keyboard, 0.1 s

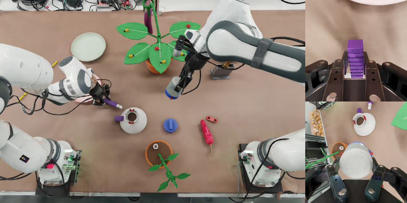R 99 695 330, -38 86 -33, 24 44 87, 65. L -267 1008 376, 28 94 -17, 43 3 90, 24. Camera 1053, -1 94 35, 100 1 0

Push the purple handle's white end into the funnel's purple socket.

R> a11 f7 s6 i1 q1 l1 x40 L> a7 f3 s7 q1 x24
